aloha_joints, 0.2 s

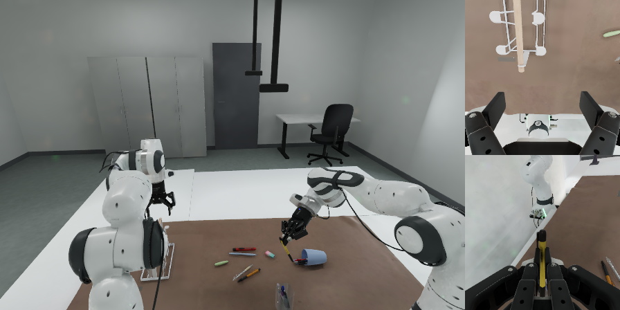R joints 8 -2 3 -116 54 83 -108, 367 -91 289, -56 69 -46, 82 51 -25, 9. L joints -4 -2 3 -93 -2 84 0, 513 436 337, -15 -3 -99, 5 -100 3, 88. Camera -411 180 976, 93 -7 -36, -7 -100 0
[-0.063, -0.040, 0.044, -1.618, -0.041, 1.468, -0.002, 0.99, 0.146, -0.043, 0.060, -2.033, 0.946, 1.453, -1.890, 0.10]

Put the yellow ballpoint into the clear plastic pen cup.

[-0.063, -0.040, 0.044, -1.618, -0.041, 1.468, -0.002, 1.00, 0.141, -0.131, 0.047, -2.183, 1.041, 1.436, -2.065, 0.00]
